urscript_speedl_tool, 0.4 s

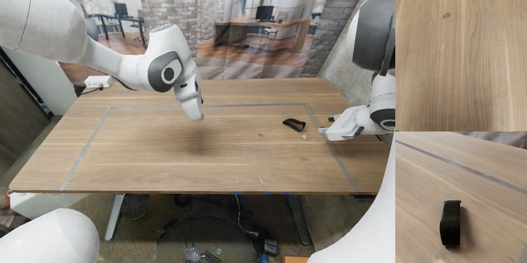R 497 534 529, -51 64 57, 75 1 66, 75. L -5 425 517, 32 95 0, 0 0 -100, 76. Camera 621, -3 73 69, 100 4 0

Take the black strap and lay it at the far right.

speedl(in_tool([0.001, 0.001, -0.001, 0.00, 0.00, 0.00]), a=5) # right
rq_move(1) # right
speedl(in_tool([0.000, 0.000, 0.000, 0.00, 0.00, 0.00]), a=5) # left
rq_move(0) # left
